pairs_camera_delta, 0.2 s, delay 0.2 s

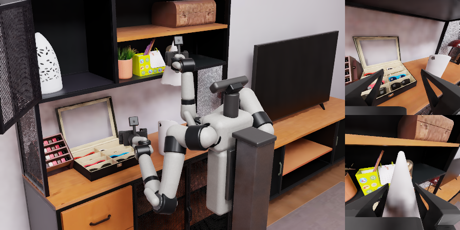R 7 -295 1995, -23 -32 92, 97 -8 21, 62. L -203 82 1956, -27 -33 91, 96 -10 25, 89. Base. Camera 518, 0 -94 -34

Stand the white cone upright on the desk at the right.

R: position x=+11 y=+30 z=+31 rotation rx=+0.3 ry=-2.2 rz=-0.4 grip=-41 | L: grip=+1 | base forward=+0 left=+0 turn_left=+0.0
